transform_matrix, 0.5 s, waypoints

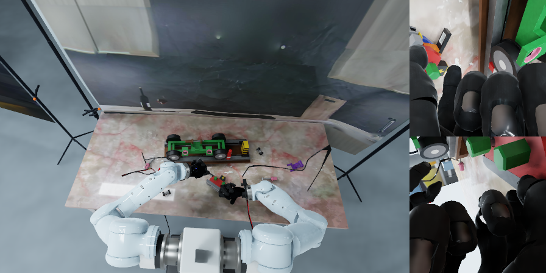R 335 -95 42, 38 48 -79, 23 -88 -42, 0, tips -12 -137 199, 4 -142 175, -6 -127 125, 12 -123 117, 18 -112 91. L 408 22 122, 3 -15 -99, 57 -81 14, 29, tips -10 128 210, 7 154 199, 4 121 123, 13 120 110, 29 119 94. Camera -91 -23 1274, 54 3 -84, 5 -100 0
right matrix: 0.894 0.232 0.385 0.335 0.019 -0.875 0.483 -0.095 0.449 -0.424 -0.787 0.042; gripper: 0.000; thumb: -0.012 -0.137 0.199; index: 0.004 -0.142 0.175; middle: -0.006 -0.127 0.125; ring: 0.012 -0.123 0.117; little: 0.018 -0.112 0.091
left matrix: 0.821 0.570 0.035 0.408 0.568 -0.809 -0.149 0.022 -0.057 0.142 -0.988 0.122; gripper: 0.029; thumb: -0.010 0.128 0.210; index: 0.007 0.154 0.199; middle: 0.004 0.121 0.123; ring: 0.013 0.120 0.110; little: 0.029 0.119 0.094

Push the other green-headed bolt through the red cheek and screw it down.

right matrix: 0.893 0.232 0.385 0.335 0.019 -0.875 0.484 -0.095 0.450 -0.425 -0.786 0.042; middle: -0.007 -0.127 0.124
left matrix: 0.399 0.916 0.034 0.405 0.915 -0.396 -0.072 -0.027 -0.053 0.060 -0.997 0.102; gripper: 0.031; little: 0.028 0.119 0.094
